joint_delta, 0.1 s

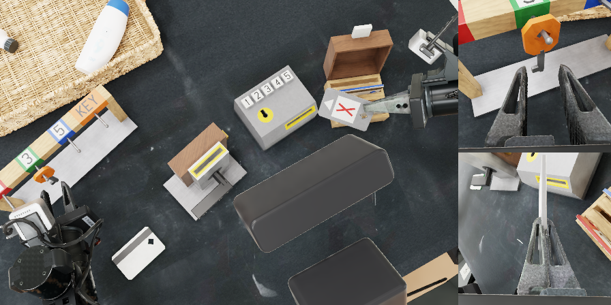R joints -15 66 -33 -3 62 -1, 276 -236 131, 45 76 -48, 37 -64 -67, 4. L joints -5 82 -24 -62 3 2, 410 280 106, 91 -9 -39, -9 -100 2, 31. Camera 199 76 817, 18 -10 -98, -49 -87 0

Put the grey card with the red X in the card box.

R454544445591547338496 L500500500500500500499
